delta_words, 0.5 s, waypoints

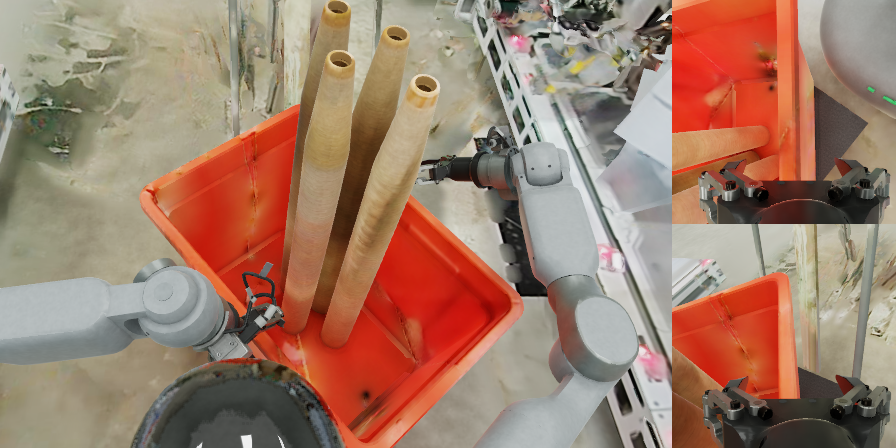R 274 903 746, -67 62 41, 70 34 63, 97. L -3 898 332, 35 92 19, -68 39 -62, 97. Camera 1426, 12 83 55, 99 -14 0

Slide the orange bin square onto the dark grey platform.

R left 49 down 63 away 14 tipaway 0 close 40 L right 30 down 66 away 5 tipaway 1 close 40
